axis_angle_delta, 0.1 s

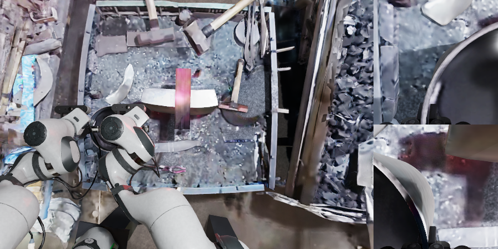R 522 215 200, 5 3 -100, 18 -98 -2, 6. L 490 407 203, 11 -1 -99, 19 -98 3, 8. Camera 506 -10 1160, 8 1 -100, 17 -99 0

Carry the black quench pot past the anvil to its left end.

right position: 0.1 2.0 -5.6; rotation: 0.18 0.79 -0.59 1.1; gripper: 0.0
left position: 2.3 0.2 -1.8; rotation: 0.23 -0.21 -0.95 1.9; gripper: 0.0
